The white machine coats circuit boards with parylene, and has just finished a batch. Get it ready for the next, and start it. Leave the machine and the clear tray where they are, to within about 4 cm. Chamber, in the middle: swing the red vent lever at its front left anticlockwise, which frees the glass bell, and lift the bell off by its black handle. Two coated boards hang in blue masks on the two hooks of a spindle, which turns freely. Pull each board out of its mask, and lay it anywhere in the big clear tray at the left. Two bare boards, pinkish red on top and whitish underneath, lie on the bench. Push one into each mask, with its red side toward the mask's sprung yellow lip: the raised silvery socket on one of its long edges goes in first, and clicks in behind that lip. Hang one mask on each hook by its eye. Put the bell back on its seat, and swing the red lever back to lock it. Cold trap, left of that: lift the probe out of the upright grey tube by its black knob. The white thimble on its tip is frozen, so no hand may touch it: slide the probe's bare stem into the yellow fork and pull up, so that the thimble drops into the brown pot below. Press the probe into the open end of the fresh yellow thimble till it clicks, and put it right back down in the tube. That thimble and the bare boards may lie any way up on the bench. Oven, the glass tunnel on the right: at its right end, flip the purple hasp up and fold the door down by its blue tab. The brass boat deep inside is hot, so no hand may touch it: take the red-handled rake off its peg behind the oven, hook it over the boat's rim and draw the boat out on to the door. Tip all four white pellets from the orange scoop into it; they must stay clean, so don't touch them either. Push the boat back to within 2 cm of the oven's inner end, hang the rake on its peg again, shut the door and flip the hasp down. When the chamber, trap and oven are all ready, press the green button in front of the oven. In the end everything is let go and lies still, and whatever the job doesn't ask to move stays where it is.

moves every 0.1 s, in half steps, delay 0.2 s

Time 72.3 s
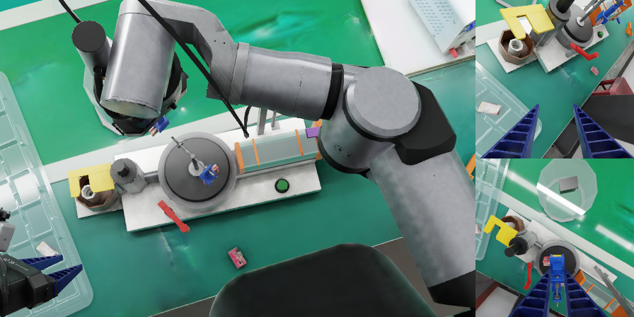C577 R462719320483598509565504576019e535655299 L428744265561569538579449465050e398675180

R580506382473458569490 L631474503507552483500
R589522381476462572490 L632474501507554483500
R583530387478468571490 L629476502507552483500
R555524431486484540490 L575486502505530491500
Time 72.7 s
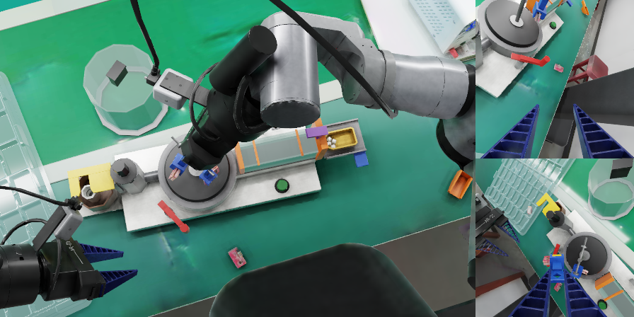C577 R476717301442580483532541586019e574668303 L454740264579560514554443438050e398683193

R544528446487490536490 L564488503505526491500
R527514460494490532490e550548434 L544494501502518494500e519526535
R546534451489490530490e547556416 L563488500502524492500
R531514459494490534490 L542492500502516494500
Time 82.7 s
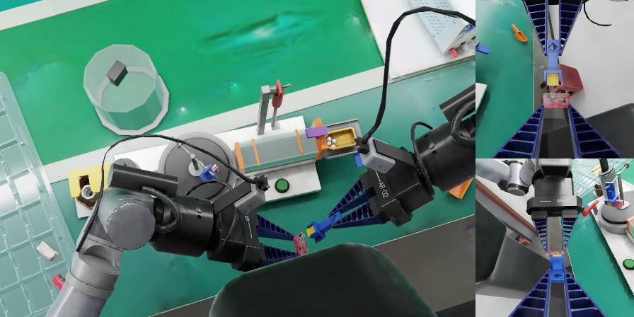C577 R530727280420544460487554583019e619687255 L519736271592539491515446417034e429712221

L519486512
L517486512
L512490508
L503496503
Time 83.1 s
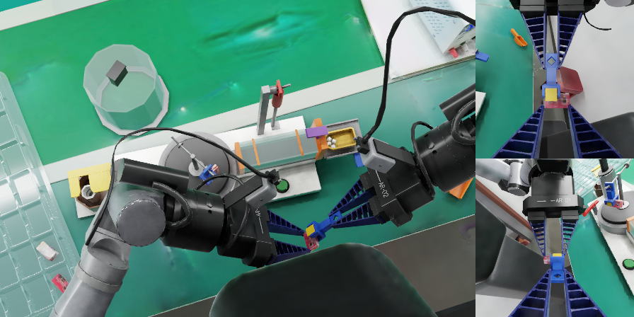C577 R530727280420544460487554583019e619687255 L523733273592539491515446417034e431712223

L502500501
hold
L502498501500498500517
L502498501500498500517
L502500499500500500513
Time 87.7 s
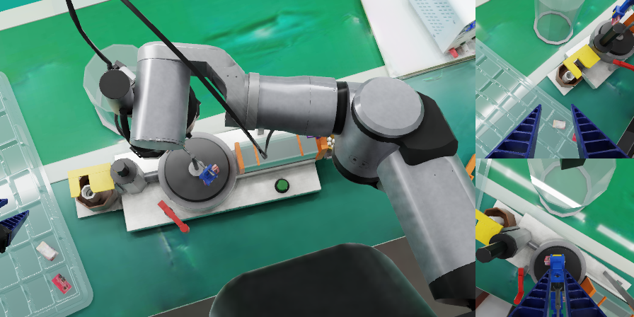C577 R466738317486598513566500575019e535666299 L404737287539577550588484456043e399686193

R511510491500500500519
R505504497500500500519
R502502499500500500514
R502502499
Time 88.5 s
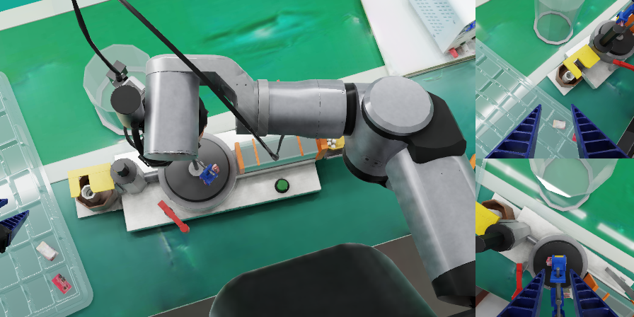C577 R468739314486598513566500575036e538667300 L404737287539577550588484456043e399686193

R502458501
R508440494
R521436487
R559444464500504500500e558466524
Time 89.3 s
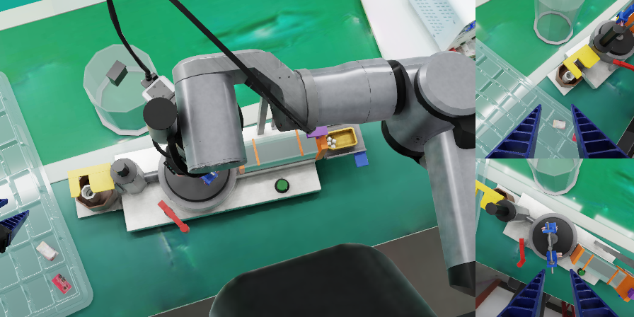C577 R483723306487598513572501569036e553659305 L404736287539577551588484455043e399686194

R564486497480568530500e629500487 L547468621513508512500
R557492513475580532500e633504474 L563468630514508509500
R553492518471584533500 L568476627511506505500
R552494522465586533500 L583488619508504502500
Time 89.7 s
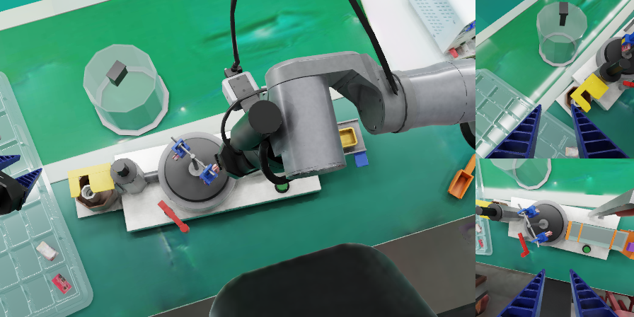C577 R499719303475596510592521534036e578659304 L411731307536575555586495450043e399687208

R552494522461582532500 L592496616506502500500
R555494519457582531500 L595506607505502497500
R555494517453582530500 L593506600504500495500
R557494513449578528500e582478416 L567506569
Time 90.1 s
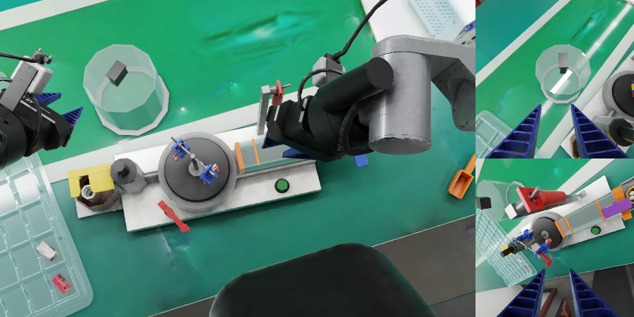C577 R509717307456590506583543465036e604659292 L428729332536572559585501447043e405689228

R557496511446576527500e570468417 L543504543
R557496518441574528500 L517504520
R558498522440572525500 L509504505
R536504538449554528500
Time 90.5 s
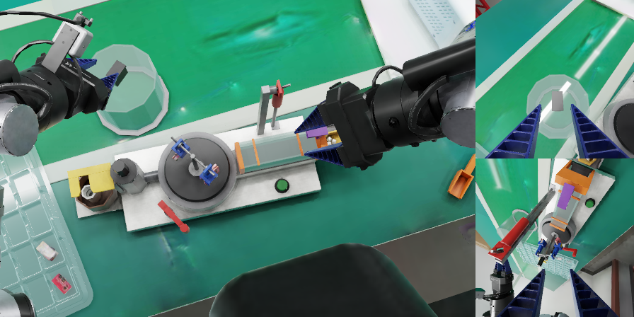C577 R520715309439579502537531413036e620654276 L439730345537571560585501447043e412689240

R512506550461536532500
R476510572476516539500
R450512587491500543500
R454508568496496534500
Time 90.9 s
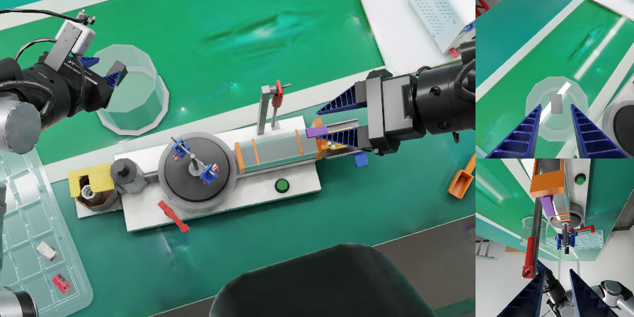C577 R524715317423563500502502400036e623658270 L440730345537571560585500447043e413689241

R473506546498498520500
R487502523499500510500
R496502507
hold
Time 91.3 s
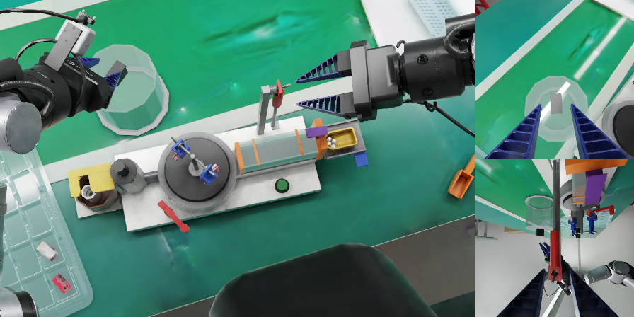C577 R517717329411546497504500400036e613678276 L440730345537571560585500447043e413689241

hold
hold
R480508498 L501514502
R461520498 L505528506
R455522497 L505544506
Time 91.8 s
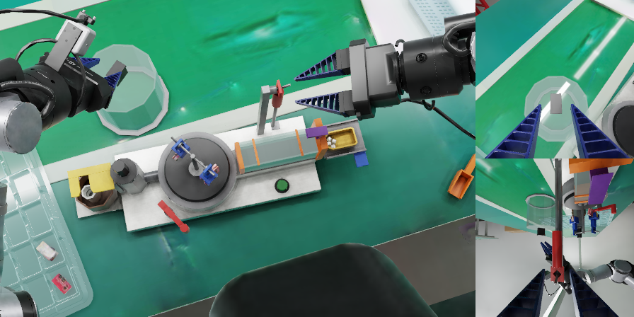C577 R516718330411545497503500400036e612679277 L440730346537571560585500448043e413689241

R457520497 L504552507
R477512499500500500464 L504546507
R494504498500500500464 L503534505
R511494504500500500479 L499516502502502501460
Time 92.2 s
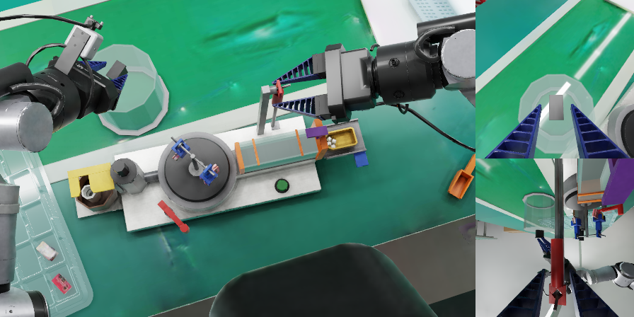C577 R508721329411545497504500400029e608682279 L441739347537571560585499448043e416692242

R524486505500500500485 L500504500502502501460
R542482513499504502485 L500480500502500501473
R554484516499506504485 L500458500502500501482
R582494525487528523490 L504410501504502501481
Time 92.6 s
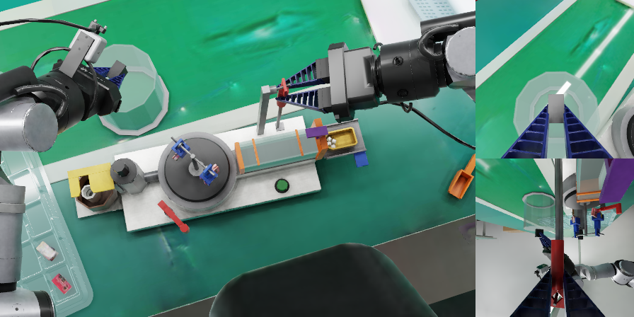C577 R510720330410544496504500400016e609682277 L441742347537571560585499448020e417692242

R606502535476550543490 L510374503504502501481
R629522537468560551490 L514346509506502500490
R634518539465562554490 L518342503
R638532534455560551490 L527356487506510500490
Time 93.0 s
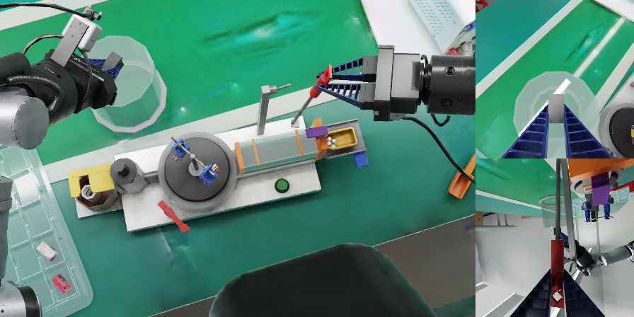C577 R528718335404523515482486403016e614687265 L443726346537572558585499448020e414687243

R638544528447556551490 L537374474506518500490
R638552521443552549490 L555412444504534501490
R637556517441548549490 L572434422504550499490
R631566503437540543490e490514443 L582458404504560499490
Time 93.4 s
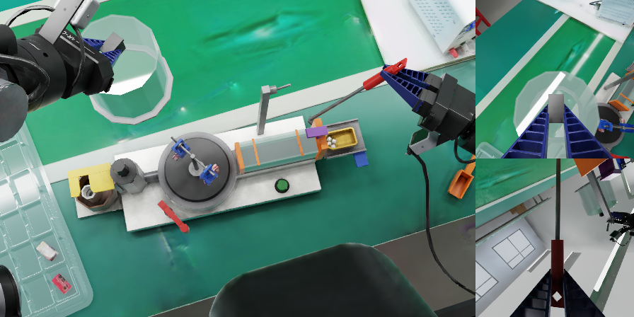C577 R555724342414498552458443429016e613697248 L450701340543572555579499439020e410678247

R626574486433532540490e499504448 L584464396506564500490
R622570477434528538490 L581474399504560501490
R614572470435524534490 L577480406504556501490
R573572474451514523490 L554512439504540499490
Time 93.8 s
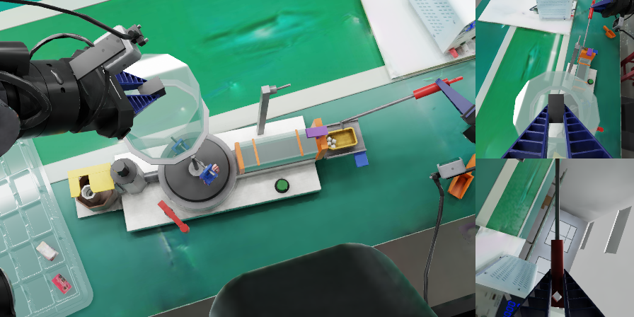C577 R582738342432504573471407478016e612699238 L467694319563571532546498411020e409677247

R536570478465508512490e493508504 L531546468502522499490e491512483
R503552484479504508490e482520497 L510584486502508501490e485526466
R494530494491504503490 L501602496
R476514495 L501600496
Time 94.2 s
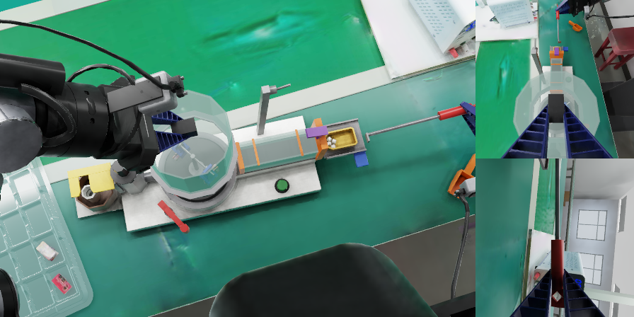C577 R594752337437519576486402513016e614697236 L477700308568571517524499403020e410680245

R465504491 L505584497
R450500487 L502560501
R440500484 L502540501
R429498480e479512458 L501528502
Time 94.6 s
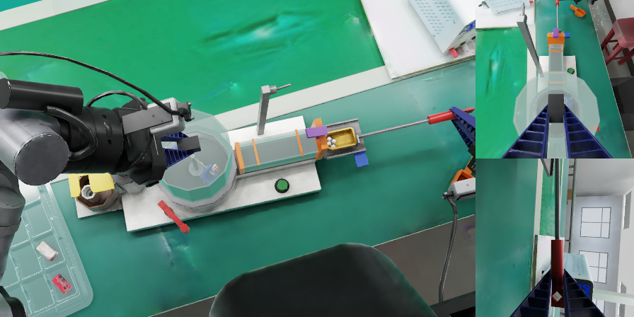C577 R590755336439521576487402517016e612699232 L476720308568572517524500403020e411688239

R426498482e477514459 L502526501
R431492485 L502512501502502499523
R430494483 L500500500501502498523
R426498482 L496476499501502498518
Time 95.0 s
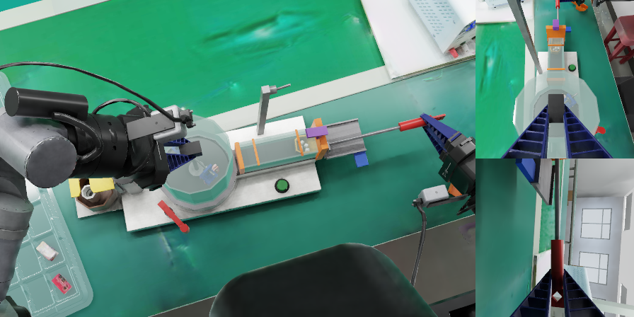C577 R576755332439521576487402517016e608701224 L477726308568571517524500403022e411691237

R426498482 L490456499
R438498483 L485446489
R450498487 L483448474502498501500
R461498490 L485478433501494502500
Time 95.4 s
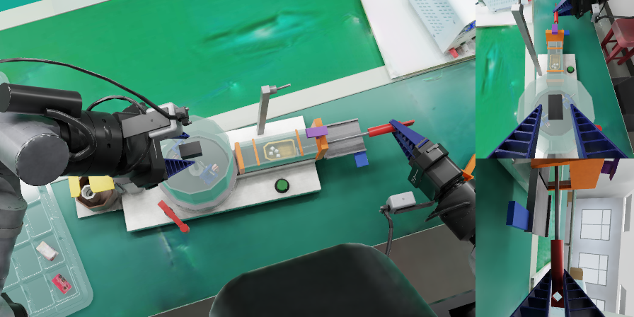C577 R561755329438521576487402517016e604702219 L476721307569571516523499403042e410689237

R466498489 L489506394501490502500
R481498494 L496526384499490502500
R493498496 L499530395501488502500
R520498502 L511554436499480504500
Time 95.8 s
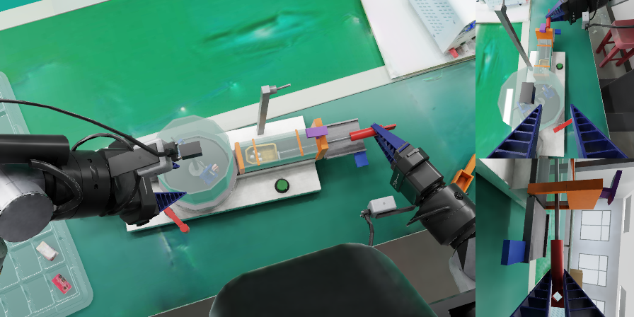C577 R554755327438521576487402517016e602703217 L473718291567571520529499404042e404690224

R539498508 L523576474498474506500
R580500518499500502490 L539598497497470503467
R603496525 L546614514497466503467
R611498528 L531606509496478501481
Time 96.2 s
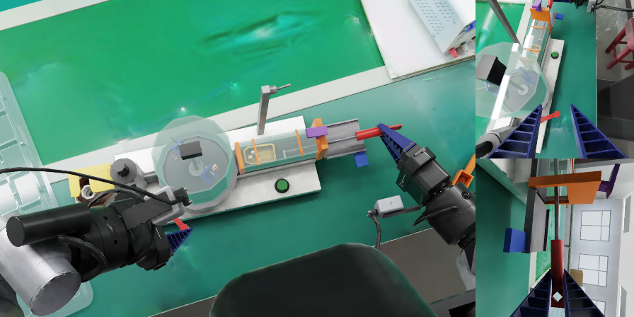C577 R559755328437520575488402517016e604702218 L475732282560574532546501411035e405696207

R599496526 L513592500496490499500
R557482526512498493490 L487568500
R520464525525494487490 L481546492
R483428536549488475490 L467522484498510506500
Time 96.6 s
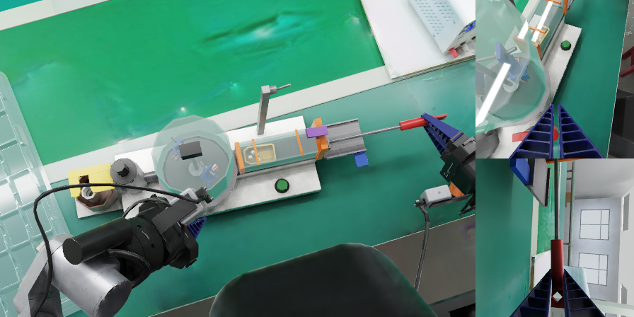C577 R578753333437519575488402515016e609700226 L480752285554575539559500419008e414705201

R468400551570482463490 L458508473495518511500
R446394546575474460490 L452500479493524515500
R436404537574472458490 L447502482493526517500
R410426512566464455490 L444502493494526519500e477476535
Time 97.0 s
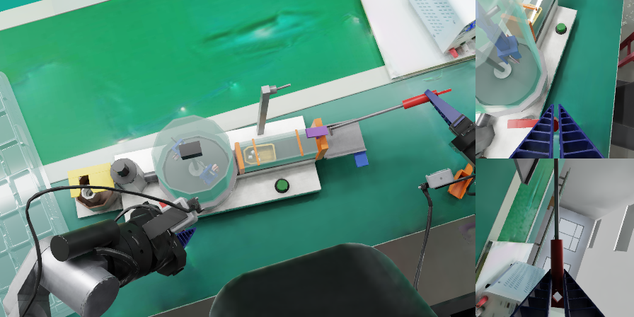C577 R574738340430504572467410473016e607703233 L474756280554578532552499415008e411702200

R391440494560456454490 L445502502494526519500e481480542
R378450481555452452490 L458500508496520513500
R375456478552450453490 L470500510497516510500
R375468470544444453490 L478502510500514508500
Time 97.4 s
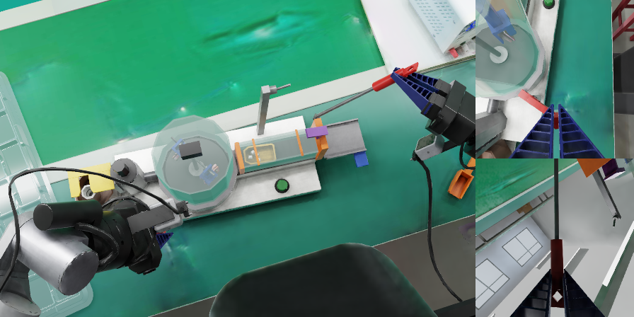C577 R554724341413502549457449426016e606703246 L464756279549585519536500407008e406697207

R376478466536442450490 L478500510500510508500
R387484465530444451490 L486500506501506504500
R395488466524448455490 L488500507
R426492475518464470490 L501490504502496501500
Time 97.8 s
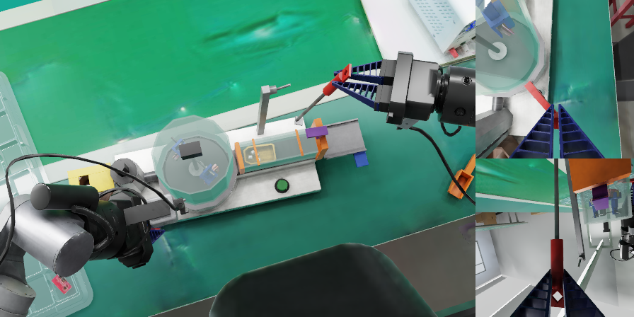C577 R529719336405526515481487403016e609696261 L462757280547587513528499404008e405695212

R453494483512476481490 L514480502502492499500
R480500492505488489490 L509456499503494497500e486482498
R492496498 L495440496
L445448496501494502540
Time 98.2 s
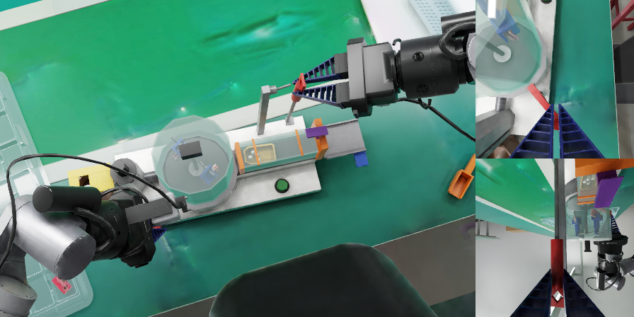C577 R515718331410544497503500400016e607689274 L463754280547587515531499405008e404694212

L409462489501488504540
L388472482500486506538
L386474482501488504519
L412482488501492504507
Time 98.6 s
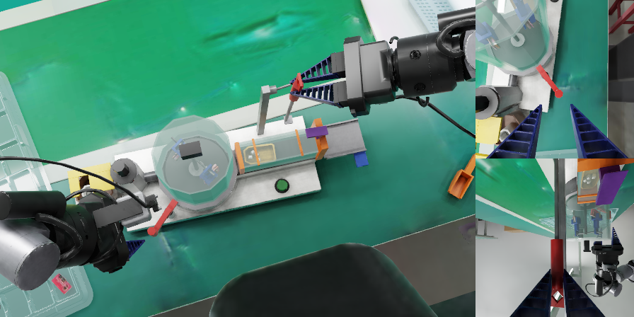C577 R515718331411545497504500400016e606689275 L451744278545587518538499407047e398686207

L444488493501494504500
L476494497
L492498500
hold
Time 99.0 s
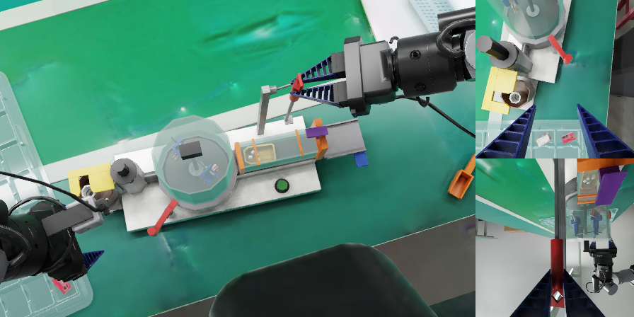C577 R515718331411545497504500400016e606689275 L436741275542588520544500410059e395679199

hold
R490502497
R478504495
R468508494
R466508494
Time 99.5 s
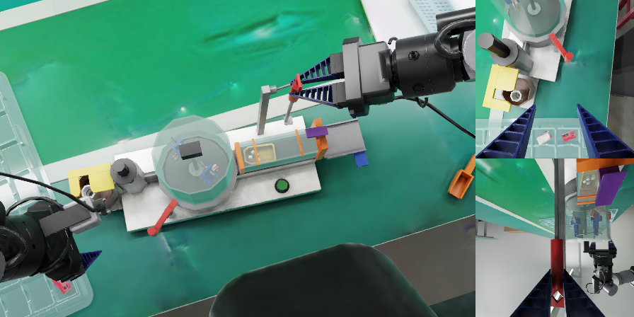C577 R514719331411546497504500400016e606689275 L435741275542588521544500410059e395679199

R471510493
R476512495
R486506498499500502523
R494502498499500502523
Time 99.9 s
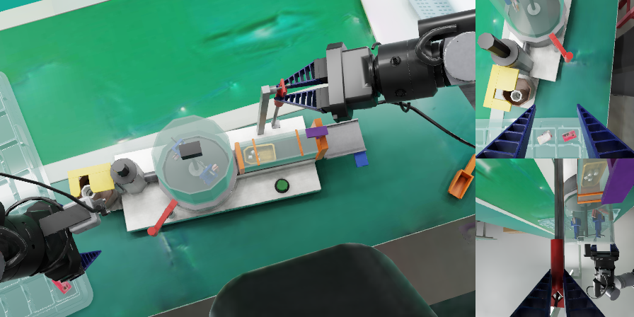C577 R508721330411545497504500400016e604691276 L435741275542588521543501410059e395679199

R498500499500500500517
hold
hold
hold
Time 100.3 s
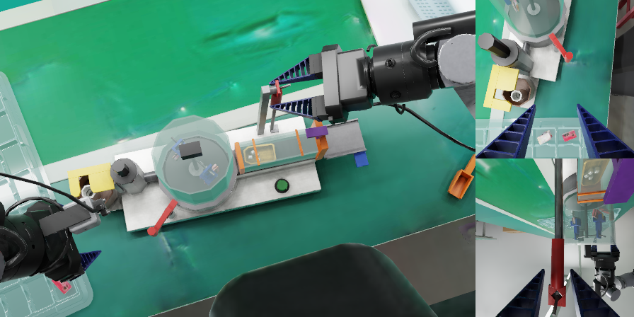C577 R507722329411545496504500400038e603691276 L435741275542588521543501410059e395679199

hold
R520490502
R539480502
R571486501516498496500
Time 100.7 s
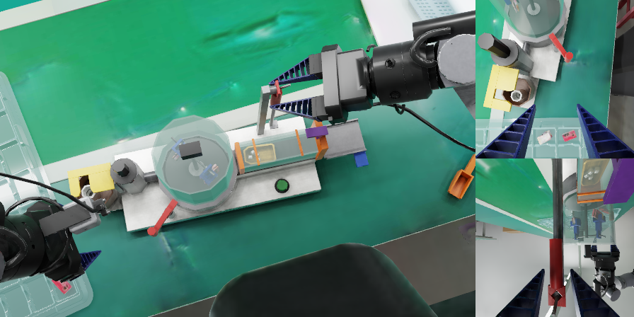C577 R507721329411545496504500400038e604691275 L435741275542588521543501410059e395679199

R592498495530494492500
R614520485551490484486
R624536477567486479486
R613552472574486477492
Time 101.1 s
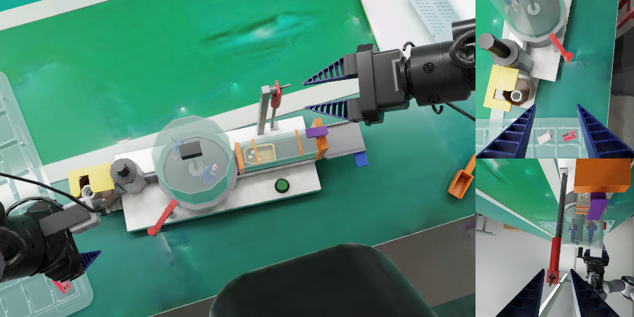C577 R523720328413550501509518402035e612687269 L435741275542588521543501410059e395679199

R599556470576486477500
R571566459580484477500
R551576457585482476500
R537576453580482477500
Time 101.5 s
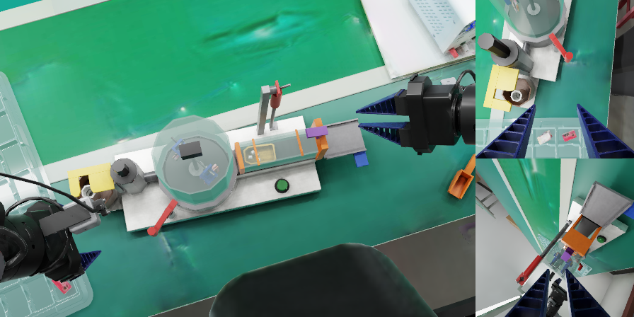C577 R545732323421558523528565430024e620687248 L435741275542588521543501410059e395679199

R525546472546492487500
R522540475541494490500
R521532486541494488500
R525548474539496489500
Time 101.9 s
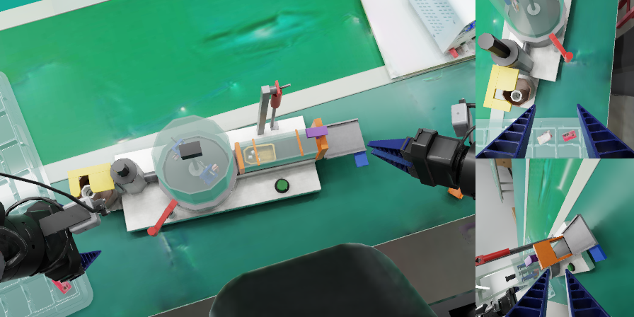C577 R552745315426552542545585474024e615694226 L435741275542588521543501410059e395679199

R517532486532494491500
R521544479532496491500
R517530486532494491500
R504550495511502497500
